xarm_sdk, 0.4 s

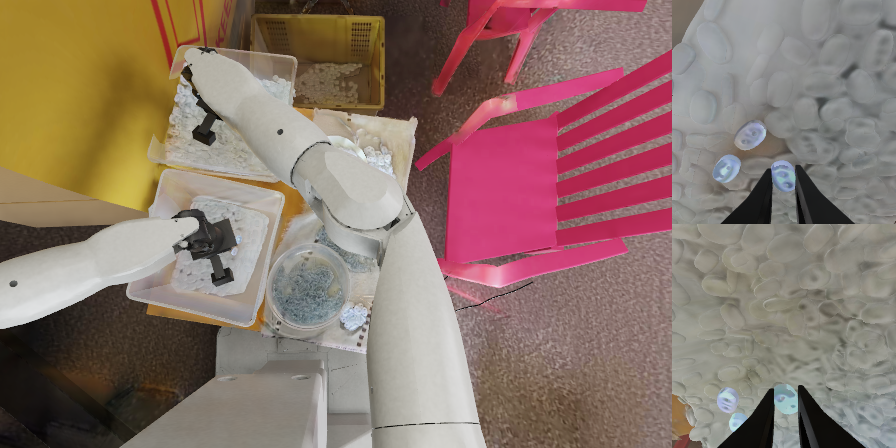R 696 115 83, -1 0 -100, 46 89 0, 15. L 395 152 26, -1 0 -100, -31 95 1, 14. Camera 277 -122 959, 17 -1 -99, -3 -100 0
right.set_servo_cartesian([695.8, 115.4, 82.8, 179.9, -0.5, 152.9])
right.set_gripper_position(139)
left.set_servo_cartesian([394.6, 152.4, 26.4, 179.5, -0.5, -161.7])
left.set_gripper_position(135)

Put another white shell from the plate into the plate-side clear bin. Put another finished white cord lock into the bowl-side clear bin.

right.set_servo_cartesian([696.7, 114.3, 83.5, 180.0, -0.4, 152.8])
right.set_gripper_position(283)
left.set_servo_cartesian([395.4, 152.0, 26.7, 179.6, -0.4, -161.7])
left.set_gripper_position(281)
